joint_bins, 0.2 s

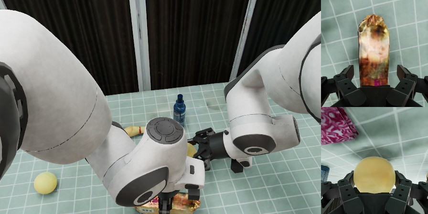R joints 3 27 5 -134 95 135 -21, 488 -57 37, 20 76 -62, -97 25 0, 66. L joints -7 14 -25 -152 22 164 -3, 334 5 36, 0 0 -100, -100 8 0, 80. Camera 36 5 755, 67 2 -74, 0 -100 -2

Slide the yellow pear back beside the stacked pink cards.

125 128 126 128 123 125 129 150 140 109 110 124 100 116 148 241
